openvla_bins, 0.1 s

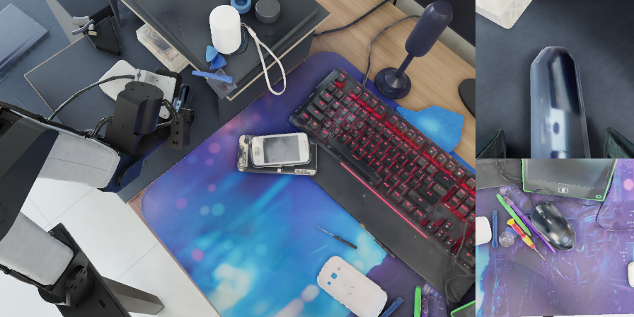R 277 286 354, 33 5 94, 65 72 -27, 98. L -118 -89 818, 28 -41 87, 96 21 -21, 57. Camera 746, 0 -36 -93

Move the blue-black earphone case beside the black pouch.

128 128 128 128 128 128 255 128 128 128 128 128 128 146
